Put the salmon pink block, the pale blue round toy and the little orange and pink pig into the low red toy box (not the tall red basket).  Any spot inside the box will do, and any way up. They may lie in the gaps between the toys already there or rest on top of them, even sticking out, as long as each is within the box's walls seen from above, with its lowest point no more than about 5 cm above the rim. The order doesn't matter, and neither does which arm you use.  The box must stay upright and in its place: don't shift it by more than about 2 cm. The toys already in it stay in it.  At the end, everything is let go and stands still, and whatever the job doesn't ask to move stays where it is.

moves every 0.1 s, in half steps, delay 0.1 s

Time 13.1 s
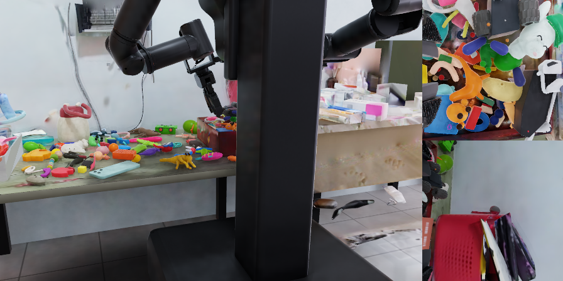C515 R554529616458528586590501544083e608474487 L505567605533594512528502404031e435511542

L512494432503502492500
L517500423503502492500e494522426
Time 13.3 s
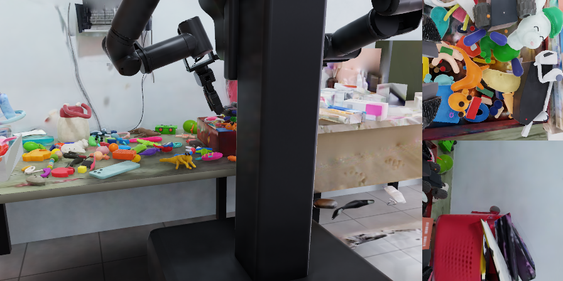C515 R554529616458528586590501544083e608474487 L506566599535593513527503404031e434512537

L515502425502502494500e500520426
L518504424502502494500
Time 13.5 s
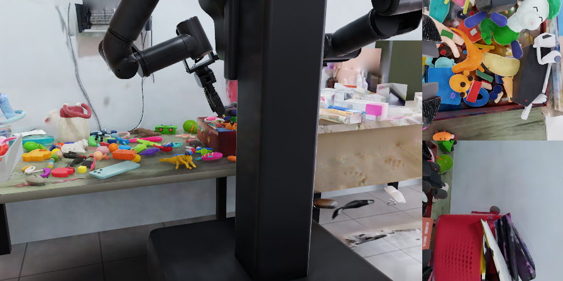C515 R554529616458528586590501544083e608474487 L507565592537592514527504404031e433514530

L518504424502502494500
L513504448
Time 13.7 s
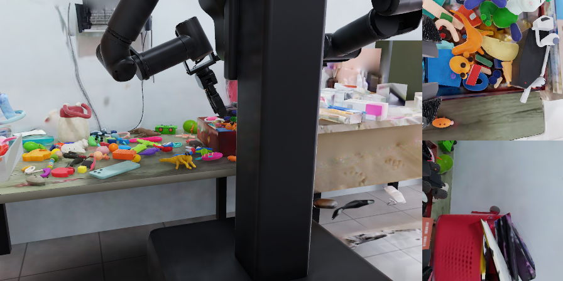C515 R554529616458528586590501544083e608474487 L510566584539591515526504404031e432515523

L511504448501502496500
L512502439504500495500e502504422
